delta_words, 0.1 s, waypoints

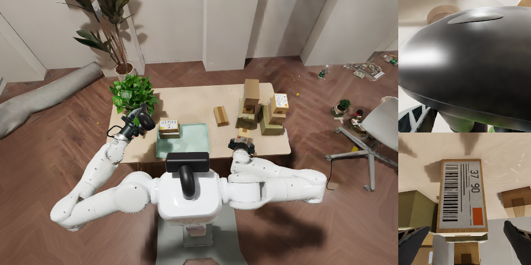R 233 1121 577, 22 58 79, -96 -2 28, 81. L -309 921 643, 53 -10 84, 49 84 -20, 49. Camera 1256, -1 87 49, 100 2 0

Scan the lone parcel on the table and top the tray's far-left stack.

R right 2 down 2 near 4 tipright 1 open 1 L right 0 tipaway 0 close 44
